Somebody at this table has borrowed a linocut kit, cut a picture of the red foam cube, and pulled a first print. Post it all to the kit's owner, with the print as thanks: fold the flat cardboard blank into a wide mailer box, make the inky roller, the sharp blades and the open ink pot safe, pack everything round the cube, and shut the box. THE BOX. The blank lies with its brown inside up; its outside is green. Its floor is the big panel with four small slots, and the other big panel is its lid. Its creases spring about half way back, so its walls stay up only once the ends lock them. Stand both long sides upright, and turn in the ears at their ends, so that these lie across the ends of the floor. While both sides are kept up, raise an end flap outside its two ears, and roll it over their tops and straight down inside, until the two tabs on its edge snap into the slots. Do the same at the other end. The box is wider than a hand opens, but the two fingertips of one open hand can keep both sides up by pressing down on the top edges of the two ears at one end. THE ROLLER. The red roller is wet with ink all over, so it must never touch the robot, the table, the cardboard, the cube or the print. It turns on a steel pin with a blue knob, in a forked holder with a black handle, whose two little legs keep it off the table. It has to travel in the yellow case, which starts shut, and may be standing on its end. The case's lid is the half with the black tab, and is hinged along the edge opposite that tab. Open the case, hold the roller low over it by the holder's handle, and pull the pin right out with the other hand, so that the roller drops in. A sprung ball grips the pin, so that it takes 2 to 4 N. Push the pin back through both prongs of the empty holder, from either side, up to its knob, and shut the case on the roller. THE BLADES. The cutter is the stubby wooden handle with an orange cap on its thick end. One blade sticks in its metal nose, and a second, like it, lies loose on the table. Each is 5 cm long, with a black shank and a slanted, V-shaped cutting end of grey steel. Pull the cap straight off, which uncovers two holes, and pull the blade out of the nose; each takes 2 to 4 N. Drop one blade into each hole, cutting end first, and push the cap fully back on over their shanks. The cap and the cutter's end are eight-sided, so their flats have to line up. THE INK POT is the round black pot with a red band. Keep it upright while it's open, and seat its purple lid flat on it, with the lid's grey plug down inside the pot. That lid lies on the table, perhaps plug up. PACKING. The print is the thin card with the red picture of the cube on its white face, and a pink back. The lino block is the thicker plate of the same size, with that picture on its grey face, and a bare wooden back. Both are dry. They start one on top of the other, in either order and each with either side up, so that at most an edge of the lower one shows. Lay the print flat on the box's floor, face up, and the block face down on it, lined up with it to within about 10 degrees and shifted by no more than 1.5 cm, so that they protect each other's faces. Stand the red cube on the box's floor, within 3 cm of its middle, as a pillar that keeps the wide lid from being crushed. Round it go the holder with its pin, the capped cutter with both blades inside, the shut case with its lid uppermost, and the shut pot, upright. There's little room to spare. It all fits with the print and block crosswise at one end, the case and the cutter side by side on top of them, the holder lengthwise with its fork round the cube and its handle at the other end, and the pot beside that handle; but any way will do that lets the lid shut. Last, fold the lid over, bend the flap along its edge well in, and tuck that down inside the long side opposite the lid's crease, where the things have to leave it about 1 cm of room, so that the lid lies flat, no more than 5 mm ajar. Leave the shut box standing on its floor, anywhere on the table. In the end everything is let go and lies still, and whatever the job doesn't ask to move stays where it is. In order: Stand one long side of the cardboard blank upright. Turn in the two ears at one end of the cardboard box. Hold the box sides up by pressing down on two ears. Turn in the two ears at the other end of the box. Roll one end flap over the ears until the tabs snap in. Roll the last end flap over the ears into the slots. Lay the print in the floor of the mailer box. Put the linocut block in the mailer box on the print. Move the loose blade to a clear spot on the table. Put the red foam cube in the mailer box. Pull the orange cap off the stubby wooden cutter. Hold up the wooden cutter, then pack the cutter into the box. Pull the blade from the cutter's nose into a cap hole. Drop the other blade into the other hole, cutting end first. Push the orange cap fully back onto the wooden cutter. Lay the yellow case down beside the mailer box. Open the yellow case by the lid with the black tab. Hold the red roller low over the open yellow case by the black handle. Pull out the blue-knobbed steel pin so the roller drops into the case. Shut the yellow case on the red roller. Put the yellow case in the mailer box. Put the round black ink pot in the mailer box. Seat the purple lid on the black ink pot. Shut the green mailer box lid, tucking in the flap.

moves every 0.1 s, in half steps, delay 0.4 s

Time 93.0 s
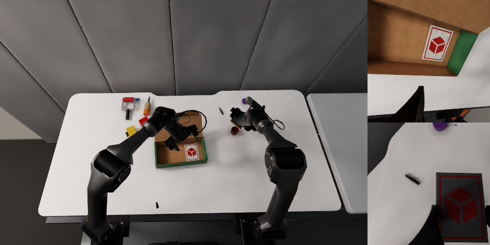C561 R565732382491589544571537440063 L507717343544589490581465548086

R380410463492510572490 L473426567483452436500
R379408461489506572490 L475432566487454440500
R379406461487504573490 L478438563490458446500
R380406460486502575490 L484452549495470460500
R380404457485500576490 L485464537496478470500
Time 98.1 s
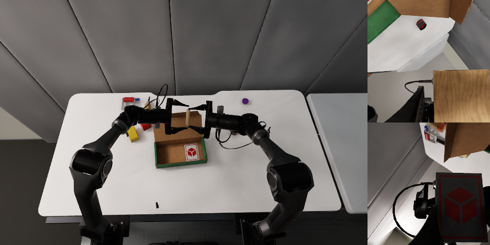C561 R505690361411533531493558419063 L507693365592536516507446584068

L499500499500500500489
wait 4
R500500500500500500523
R500502500500500500523
R500502500500500500516
hold
hold
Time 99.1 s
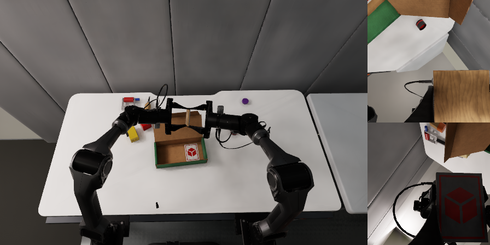C561 R505690361411533531493558419069 L507693365592535516506446584063

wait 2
R516496493
R528490489
R536490488
R537494489
R531498489
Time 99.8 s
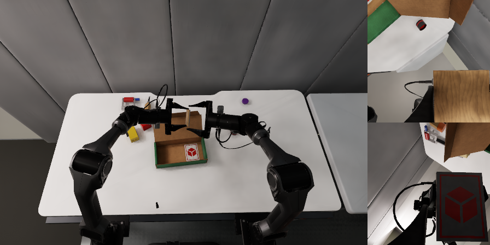C561 R506689360410532531493558419085 L507693365592536516506446584063

R527500491
R523500492
R523500492
R523502492
R521502493
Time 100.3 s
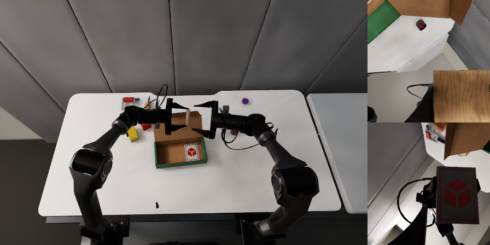C561 R511686359410532531493559419085 L507693365592536516506446584063

R516504496
R510504496
R507506496
R506506497
R507508499
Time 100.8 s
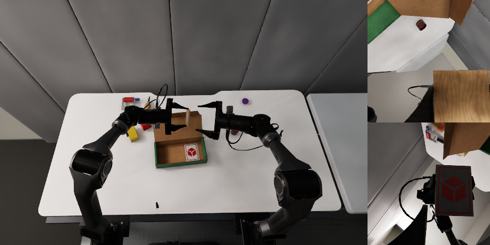C561 R514685358410532531493559419085 L507693365592536516506446584063

R506508500
R506506500
R503504500
hold
hold
hold
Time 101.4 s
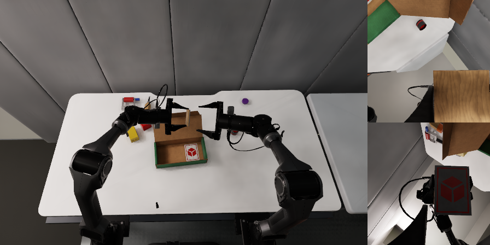C561 R515686357410532531493558419085 L507693365592536516506446584063

hold
R518528522515496478460 L504524493508512520490
R536554543530492457460 L509548489513522540490
R550576563543486441460 L513566485517530555490
R558584575551484434476 L517580480519534563490
R560586576551480434488 L514584480520532564490
R560582576551476434500 L513582482523532564490
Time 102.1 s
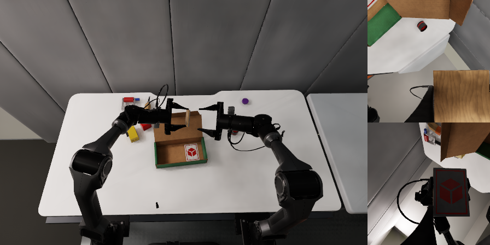C561 R518691360414541530504564423046 L507696364588546512519443580063

R560582576548472434500 L513580482524530563490
R561580577548470434500 L513580485527530563490
R561578577548468434500 L512578486527528563490
R560576579546466436500 L510576487529528561490
R558574577545462434500 L512574489532528561490
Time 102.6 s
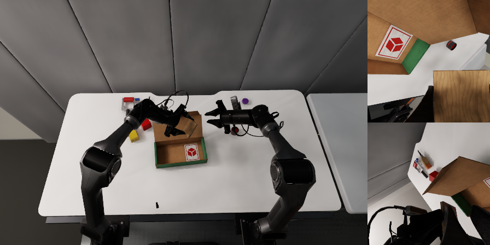C561 R528707371429563532542574447028 L510711360566575503557448563063

R555574577542458434500 L512574489533528560490
R554572576541456436500 L513570490536530560490
R551570576539454437500 L511568492537530559490
R548570576536452437500 L513566493539532557490
R548568579536450437500 L511564495539534554490
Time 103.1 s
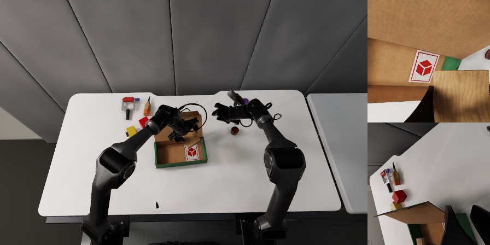C561 R542725385453581536583554485028 L511728355525596511589473537063

R543560573533454443500 L509544497526524536490
R539552566531456448500 L506526497515512519490
R526534553525466462500 L503514500506504506490
R515520544520474472500 L503512500
R504504533514484483500 L506512497
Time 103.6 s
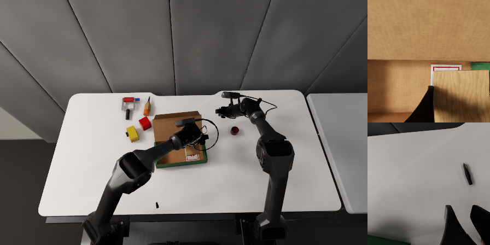C561 R554741398475588540596517523028 L511739353496595531599499514063

R498494527511492492500 L504512496
R493490521510494496500 L503512497
R491492520509496497500 L504508496
R491492517509496497500 L506504500
R491492517509496497500 L506500500
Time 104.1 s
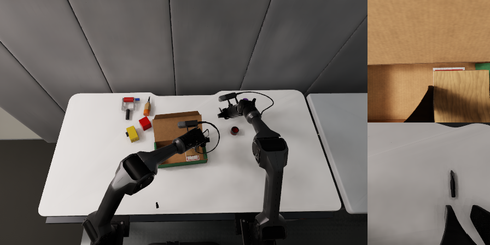C561 R558746402482589543594502535028 L511740353494595532599501514063

R493494513507498499500
R496496510
R497498506
hold
hold
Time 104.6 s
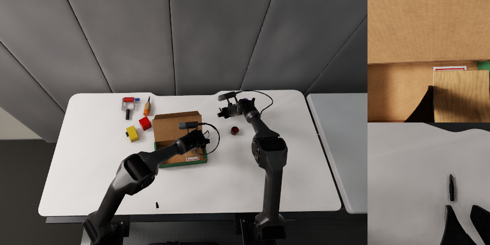C561 R557745404482588545593501537028 L511741353494595532599501513063

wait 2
L503520503
L504540504503498500490
L503538503
L500540500
L500538500
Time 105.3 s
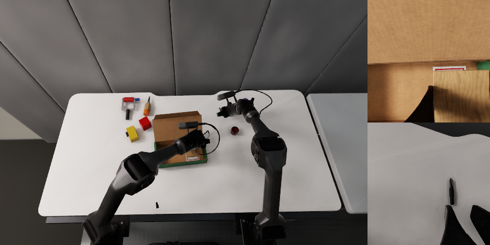C561 R557745404482587546593500537028 L512742353495595532599501513063

L500536500501498501490
L500534500
L497528500
L499524499
L499522499
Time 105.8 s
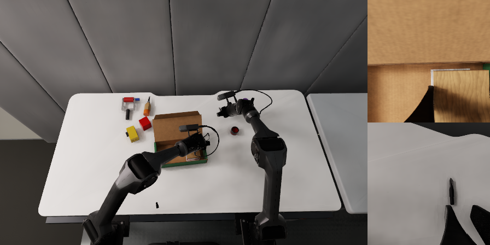C561 R557745404482587546593500537028 L513749354495594534599501514063

L497520500501498501490
L497520500
L496518499
L497514497
L497508497
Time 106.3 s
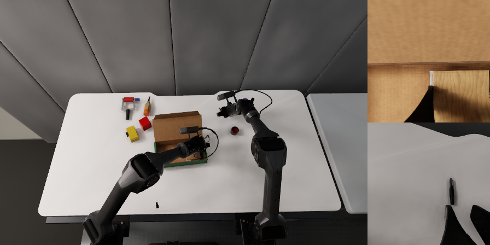C561 R557745404482587546593500537028 L513754354494594534599501515063

L497506497
L497506497
L497506497
L497504497
L497504497
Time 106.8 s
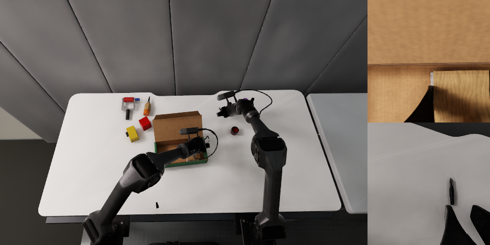C561 R557745404482587546593500537028 L513756354494593535599501515063

L497504497
L497504497
L497504497
L497504497
L497502497
L499502499
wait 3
R495524515 L499502499499500501514
R491548531 L499502499499500501506
R491554531
R491548522 L501496501
R494526514 L501468501
R497512511 L501448501
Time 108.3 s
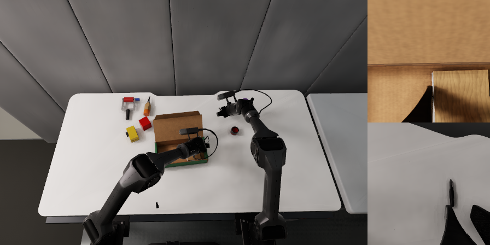C561 R556749407482587546593500537028 L513757354493594535599501515071

R498504507 L503436503
R499502504 L506444506
L507448507503498494500
L504452507
L504452507
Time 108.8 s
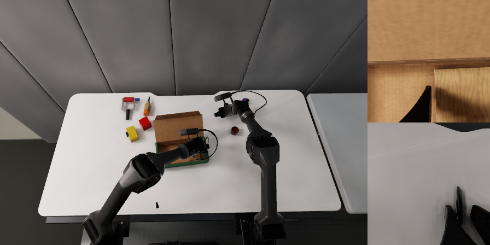C561 R555754410482587546593500537028 L512753353492594533599503515069

L506454509
L506458509
L506460509
L506462506
L506460506
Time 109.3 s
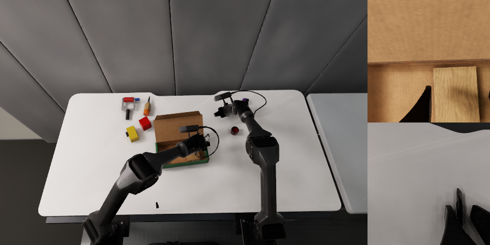C561 R555754410482587546593500537028 L512747353493594533599502515069

L506466506
L507470507
L506476509
L506478509
L504480507
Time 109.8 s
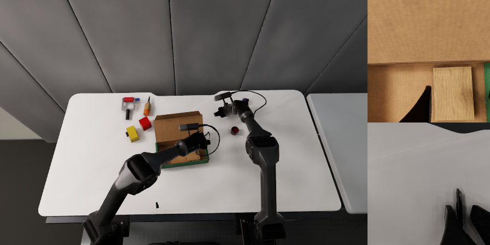C561 R555754410482587546593500537028 L512744353492594533599503515069

L504480507
L504482507
L503488506
L501494501
hold
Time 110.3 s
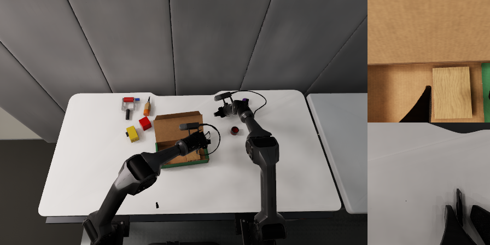C561 R555755410482587546593500537028 L513742354493594534599501515069

hold
R500500500500500500472
R501500499500500500472
R500500500500500500486
R500500500500500500494
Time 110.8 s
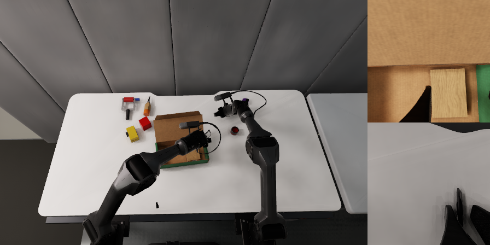C561 R555755410482587546593500537028 L513741354494594534599501516069

R501500499500500500494
R500500500500500500494
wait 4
R502462482501496499494 L453494498490516507500
R502424462501492499494 L405486497479534512500
R501426421493488498494 L371482496471544514500
R502446390486486497494 L357482502472546511500
R499478364476486498494 L357484499474546505500
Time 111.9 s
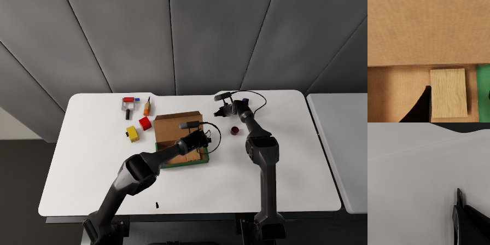C561 R555754409482587545593500537007 L512740353494594534599502513069

R500500353470488498494 L360484496477546502500
R500504350472488500494 L366482496482542495500
R501504352472488500494 L366482496486540491500
R500502353473486501494 L367484503492538489500
R500502353475486502494 L366486508496536487500
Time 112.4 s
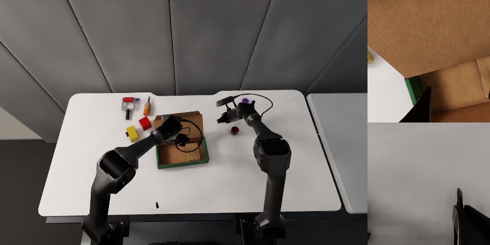C561 R555744387481592534589502545007 L483734352495599516598508483069

R500502350475486502494 L390502545503538486500
R500504350475486502494 L415518579509542483500
R500504350476486504494 L453534612517552483500
R498502349476486504494 L481546630523558483500
R497502347476486504494 L495548624527558488500
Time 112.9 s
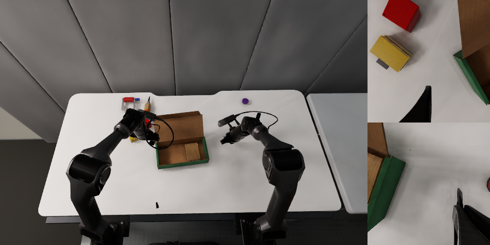C561 R556744354479597513585512552007 L453729354507599508589497455069

R495502349474486505494 L498546613527552491500
R473504357477474505494 L499536585521540493500
R450504365479462507494 L498526564517528495500
R410502404487444507494 L495518535510514496500
R381502440493432507494 L494512520506504497500
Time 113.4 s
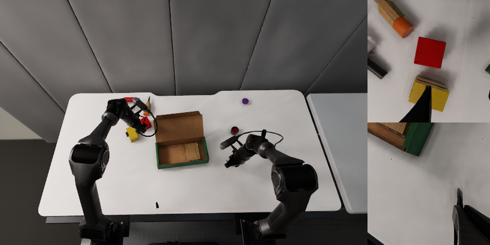C561 R556745324477597495579522557007 L449738378522596516565497424069

R362500469498428510494 L493510510
R355502485501430513494 L493508510
R353502489503436514494 L494508508
R353504489504440516494 L494508508
R355504488505446514494 L494508508
